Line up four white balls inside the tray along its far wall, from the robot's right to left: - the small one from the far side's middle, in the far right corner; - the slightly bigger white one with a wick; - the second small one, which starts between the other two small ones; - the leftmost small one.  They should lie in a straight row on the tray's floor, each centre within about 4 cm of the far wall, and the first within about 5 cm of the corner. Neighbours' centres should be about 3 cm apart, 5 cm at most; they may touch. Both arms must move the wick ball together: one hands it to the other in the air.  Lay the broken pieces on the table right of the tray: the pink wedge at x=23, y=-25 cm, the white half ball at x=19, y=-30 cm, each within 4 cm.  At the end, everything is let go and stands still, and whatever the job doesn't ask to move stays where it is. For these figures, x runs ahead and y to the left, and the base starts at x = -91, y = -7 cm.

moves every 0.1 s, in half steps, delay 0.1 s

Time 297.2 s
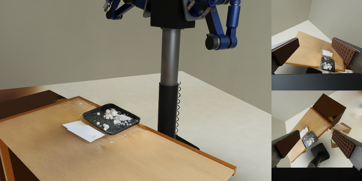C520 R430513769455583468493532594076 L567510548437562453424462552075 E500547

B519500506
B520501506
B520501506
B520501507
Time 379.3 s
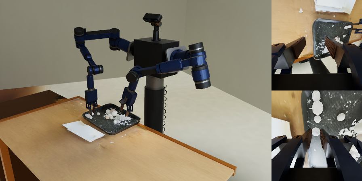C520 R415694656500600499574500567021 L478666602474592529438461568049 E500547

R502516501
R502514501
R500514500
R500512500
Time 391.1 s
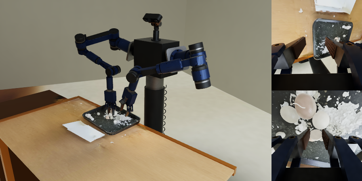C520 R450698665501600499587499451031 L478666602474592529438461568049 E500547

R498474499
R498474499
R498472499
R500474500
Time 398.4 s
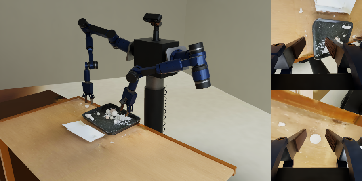C520 R395701724500600499587500451049 L478666602474592529438461568049 E500547

R497482500
R498484499
R500476500
R498472499
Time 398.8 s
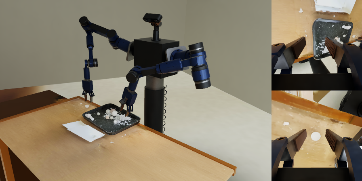C520 R395696725500600499587500451049 L478666602474592529438461568049 E500547

R498472499
R498484499
R498496499
hold
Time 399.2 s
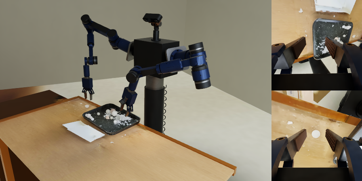C520 R395692724500600499587500451049 L478666602474592529438461568049 E500547

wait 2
R501502493501496498500
R508506475500486497500
R519510448497474497500
R533512426497462495500
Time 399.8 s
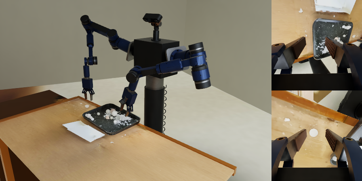C520 R397693721501600499591499458049 L478666602474592529438461568049 E500547

R545514406497452495500
R557512393497446495500
R568506384495438496500
R577502379496434499500
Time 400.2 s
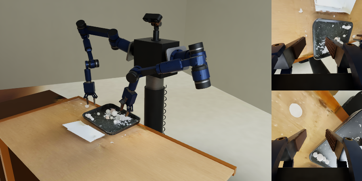C520 R407695701505600499600495495049 L478666602474592529438461568049 E500547

R589498381497432500500
R592492389497432500500
R596486400499434502500
R591484415499440504500
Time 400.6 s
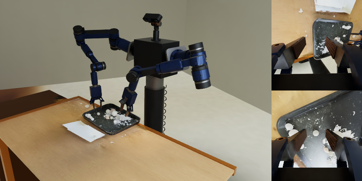C520 R424694677505600500589496545049 L478666602474592529438461568049 E500547

R586484426496446505500
R573486447499456504500
R556490464500468503500
R534494479499480502500
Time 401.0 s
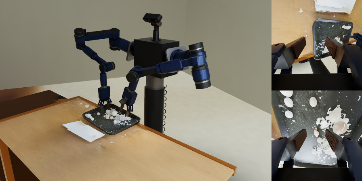C520 R441691663502600500566499575049 L478666602474592529438461568049 E500547

R512498492499492501500
hold
hold
hold
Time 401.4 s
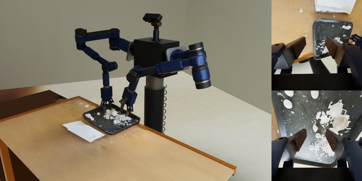C520 R444690661501600500562500579049 L478666602474592529438461568049 E500547

hold
R500512500500500500494
R501522499500500500494
R501524501500502500495
R501520501
R500518500
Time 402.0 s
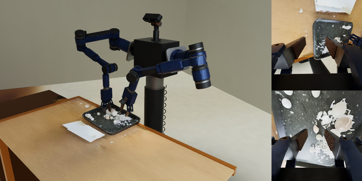C520 R443693661500600499562500579044 L478666602474592529438461568049 E500547

R500518500
R501514501
R501512501
R500512500
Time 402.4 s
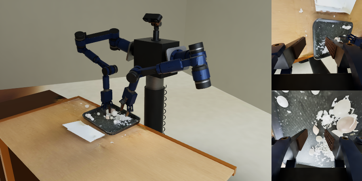C520 R443697661500600499562500578044 L478666602474592529438461568049 E500547

R500512500
R501510499
R501510499
R500510500
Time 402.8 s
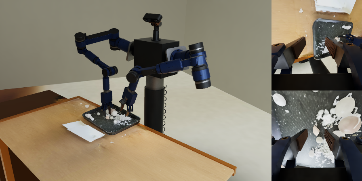C520 R443699661500600499562500578044 L478666602474592529438461568049 E500547

R500508500
R501508501
R500506500
R500506500
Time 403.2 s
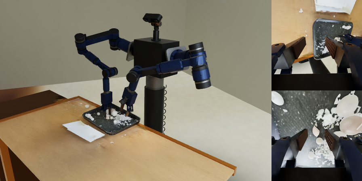C520 R443700661500600499562500578044 L478666602474592529438461568049 E500547

R500506500
R500506500
R500506500
R501506501
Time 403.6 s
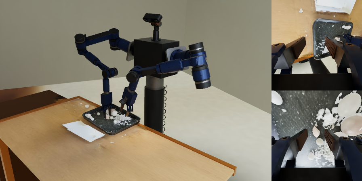C520 R443702661500600499562500578044 L478666602474592529438461568049 E500547

R501506501
R500504500
R500504500
R500506500
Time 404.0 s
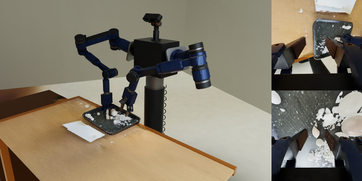C520 R443702661500600499562500578044 L478666602474592529438461568049 E500547

R500506500
R500504500
hold
hold
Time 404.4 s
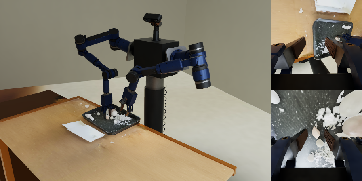C520 R443703661500600499562500578044 L478666602474592529438461568049 E500547

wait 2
R500502500500500500494
R500502500500500500494
R500500500500500500488
R500500500500500500488
R500502500500500500488
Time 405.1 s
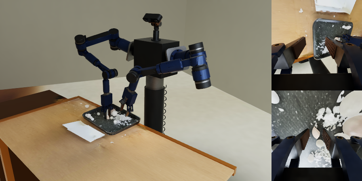C520 R443703661500600499562500578031 L478666602474592529438461568049 E500547

R500502500500500500488
R500500500500500500488
R500500500500500500490
R500500500500500500490
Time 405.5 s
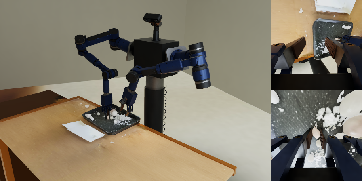C520 R443703661500600499562500578019 L478666602474592529438461568049 E500547

R500500500500500500494
R500500500500500500494
R500490500500500500494
R500478500500500500504
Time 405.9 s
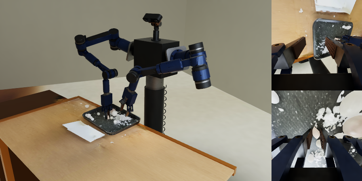C520 R443703661501600499562500578019 L478666602474592529438461568049 E500547

R499472499
R499472499
R499474499
R499474499
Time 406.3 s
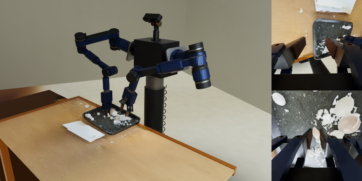C520 R443698661501600499562500579019 L478666602474592529438461568049 E500547

R499472499
R500474497
R499488499
hold
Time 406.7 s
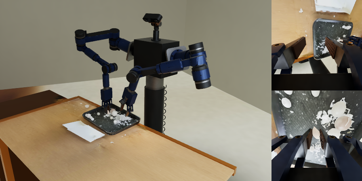C520 R443692661501600499562500579019 L478666602474592529438461568049 E500547

hold
hold
R492502503
R470504513501500499500
R438508528
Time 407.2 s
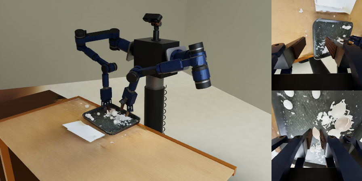C520 R441692661501600499562500579019 L478666602474592529438461568049 E500547

R411510544501502496500
R389510562
R380510578
R378506590
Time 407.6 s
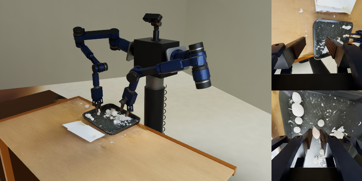C520 R422694672503600500561498579019 L478666602474592529438461568049 E500547

R377502600
R386498605
R400494601500502503500
R418492590500502506500
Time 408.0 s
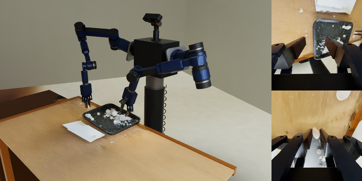C520 R398694692503600500561498579019 L478666602474592529438461568049 E500547

R442492569
R466494542
R487498515
R497500503
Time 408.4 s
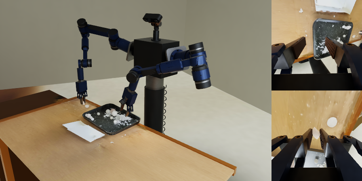C520 R387692705501600500562499578019 L478666602474592529438461568049 E500547

hold
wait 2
R500512500
R500522500
R502524501
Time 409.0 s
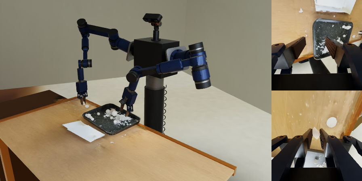C520 R388694705501600500562499579019 L478666602474592529438461568049 E500547

R502522501
R502518501
R500516500
R500514500
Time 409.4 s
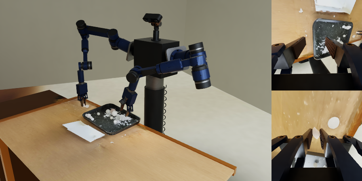C520 R388698705501600500562499579019 L478666602474592529438461568049 E500547

R502512501
R500512500
R500512500
R500510500
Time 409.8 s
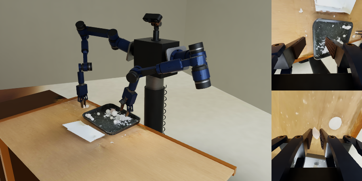C520 R388701705501600500562499579019 L478666602474592529438461568049 E500547

R500510500
R500510500
R503508500
R502506501
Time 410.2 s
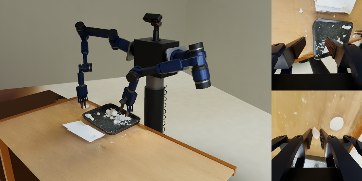C520 R388703705501600500562499579019 L478666602474592529438461568049 E500547

R500506500
R500506500
R500506500
R500506500
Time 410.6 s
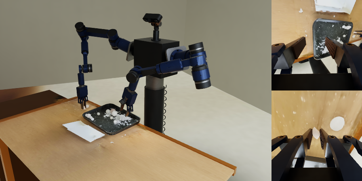C520 R388704705501600500562499579019 L478666602474592529438461568049 E500547

R500506500
R500506500
R500506500
R500506500
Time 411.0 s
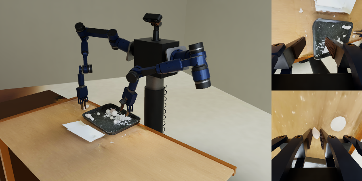C520 R388705705501600500562499579019 L478666602474592529438461568049 E500547

R500504500
R501504498
R500506500
R500506500
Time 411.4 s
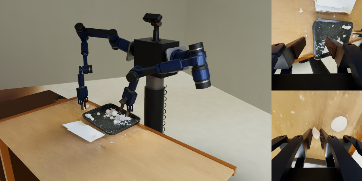C520 R388706705501600500562499579019 L478666602474592529438461568049 E500547

hold
hold
hold
hold
R500500500499500502514
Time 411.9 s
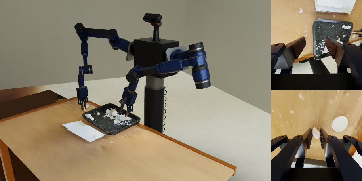C520 R388706705501600500562499579019 L478666602474592529438461568049 E500547

R500500500499500502514
R500500500500500500511
R500500500
hold
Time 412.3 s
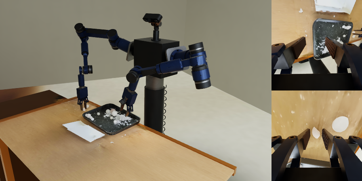C520 R388706705500600500562500579031 L478666602474592529438461568049 E500547

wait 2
R499490502
R500478500
R498474499
R498472499
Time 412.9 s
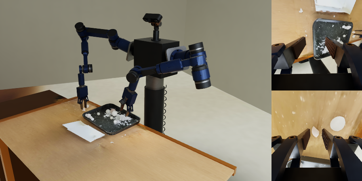C520 R388704705501600500562500578031 L478666602474592529438461568049 E500547

R498472499
R498472499
R500474500
R498484499
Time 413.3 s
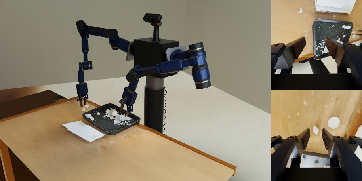C520 R388697705501600500562500578031 L478666602474592529438461568049 E500547

R498484499
R500476500
R500474500
R498474499
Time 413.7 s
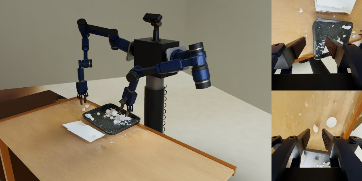C520 R388693705501600500562500578031 L478666602474592529438461568049 E500547

R498472499
R498472499
R498472499
R498484499
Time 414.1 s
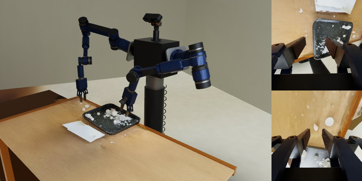C520 R388687705501600500562500578031 L478666602474592529438461568049 E500547

R498496499
hold
hold
hold
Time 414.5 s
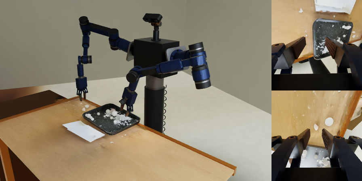C520 R388685705501600500562500578031 L478666602474592529438461568049 E500547

hold
hold
hold
hold
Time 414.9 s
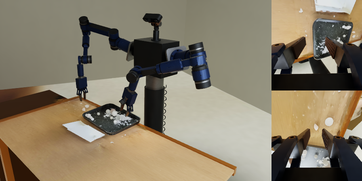C520 R388685705501600500562500578031 L478666602474592529438461568049 E500547

hold
hold
hold
hold
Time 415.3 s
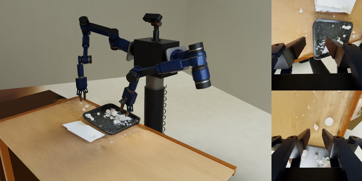C520 R388685705501600500562500578031 L478666602474592529438461568049 E500547

hold
hold
hold
hold
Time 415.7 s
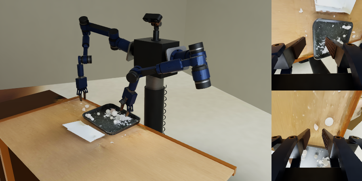C520 R388685705501600500562500578031 L478666602474592529438461568049 E500547

done
